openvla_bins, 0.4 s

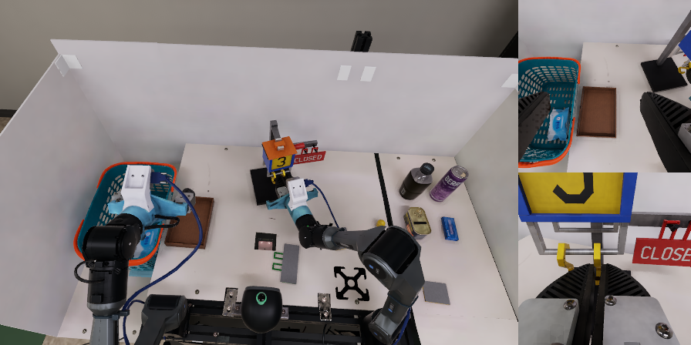R 82 23 988, -29 -63 72, 96 -24 18, 5. L -230 50 723, 5 -28 96, 100 3 -4, 97. Camera 952, 1 -57 -82

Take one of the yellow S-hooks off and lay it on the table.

130 127 117 128 128 128 0 128 128 128 128 128 128 255
